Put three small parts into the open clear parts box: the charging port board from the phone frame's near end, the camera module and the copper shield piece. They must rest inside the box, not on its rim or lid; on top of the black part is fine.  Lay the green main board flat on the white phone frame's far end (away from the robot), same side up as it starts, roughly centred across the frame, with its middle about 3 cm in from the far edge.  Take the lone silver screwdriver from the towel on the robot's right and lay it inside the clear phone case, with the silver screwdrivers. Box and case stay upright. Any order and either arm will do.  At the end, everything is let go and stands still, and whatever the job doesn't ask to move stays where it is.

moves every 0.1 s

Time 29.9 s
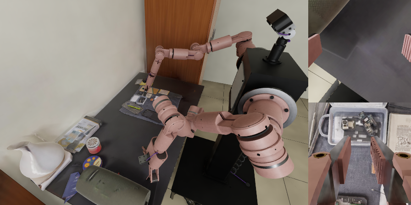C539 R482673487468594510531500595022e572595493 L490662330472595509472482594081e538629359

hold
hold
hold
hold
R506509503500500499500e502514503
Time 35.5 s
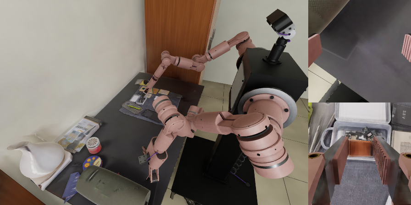C539 R478675486451586513526500597028e580617494 L490662330472595509472482594081e538629359

hold
R497506499e499497499
R491520497e497493496
R490531496e496490494
R494525496e497492496
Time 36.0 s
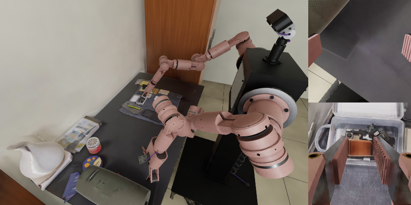C539 R476684486452587513526500596028e579615493 L490662330472595509472482594081e538629359

R498511498e498496498
hold
hold
hold
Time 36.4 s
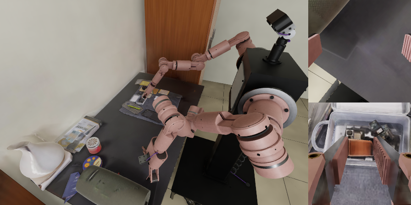C539 R475686485452587513526500597028e578614493 L490662330472595509472482594081e538629359

hold
R500499500500499500514
R500499500500499500514
R500491500500500500511
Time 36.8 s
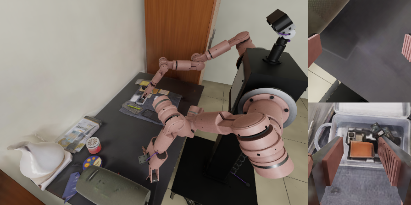C539 R475685485452587513526500597040e579615493 L490662330472595509472482594081e538629359

R500484500
R514478503
R530476507500498501500
R537477509500497501500
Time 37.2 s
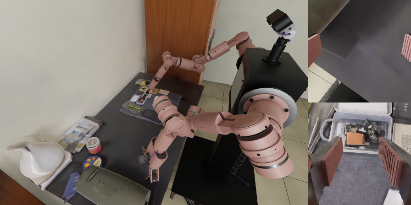C539 R483675486451586512524500597041e582621498 L490662330472595509472482594081e538629359

R538475509500497501500
R538474509501497501500
R538475509501497501500
R538474509
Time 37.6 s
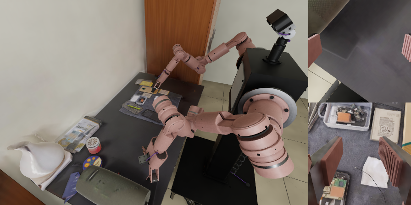C539 R500663490450586511521500598041e587629508 L490662330472595509472482594081e538629359

R538474510500498501500
R533477508500497502500
R528481507501497502500
R515490504
